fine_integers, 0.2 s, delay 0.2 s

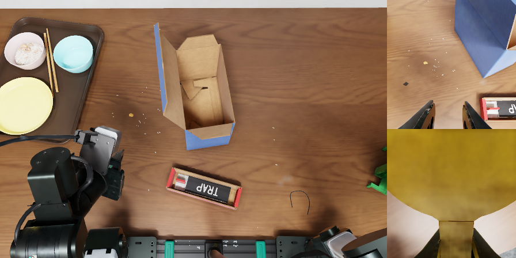R 115 -451 105, 12 -7 -99, -53 -85 0, 20. L 190 211 274, 72 -25 -65, -33 -95 0, 22. Camera 18 52 908, 33 1 -94, 0 -100 -1
11482,-45051,10479,29811,-8481,2047,2024,18985,21146,27360,26968,-4509,12435,2187

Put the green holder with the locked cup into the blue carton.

13467,-41907,17840,29667,-7706,3353,0,18982,21162,27370,26972,-4508,12440,2246
